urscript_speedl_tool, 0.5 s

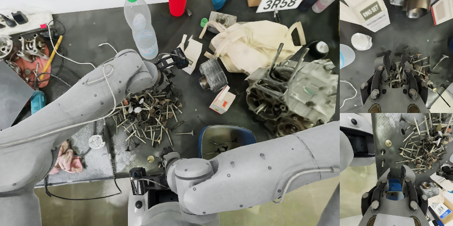R -24 596 -48, -30 94 15, -18 -21 96, 24. L -2 667 239, 43 88 19, 48 -5 -87, 24. Camera 755, -1 99 17, 100 1 0

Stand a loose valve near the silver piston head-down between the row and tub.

speedl(in_tool([0.047, 0.093, -0.055, -0.34, -0.14, -0.29]), a=5) # right
rq_move(204) # right
speedl(in_tool([-0.034, 0.043, -0.044, -0.16, -0.23, -0.48]), a=5) # left
rq_move(255) # left
